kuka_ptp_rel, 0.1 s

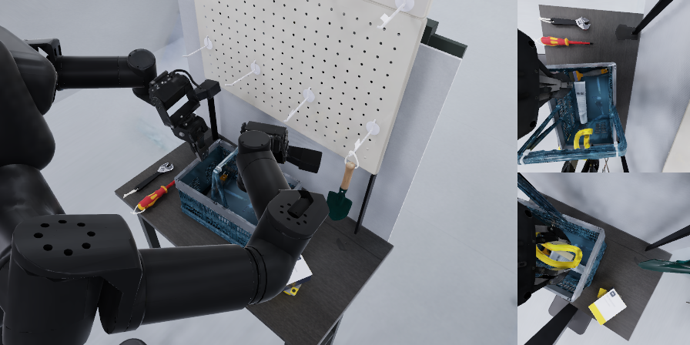R joints -60 -23 83 -80 -159 -30 -74, 515 -69 192, 9 4 -100, -88 -46 -9, 48. L joints -55 39 -69 -81 138 46 60, 475 131 204, 12 -23 -96, 7 -97 24, 0. Camera 3 -508 1013, 49 45 -75, 67 -74 0

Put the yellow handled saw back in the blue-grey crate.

R: PTP_REL {A1 1.04, A2 0.58, A3 0.07, A4 1.34, A5 0.55, A6 0.12, A7 2.66}
R: GRIP(4.5)
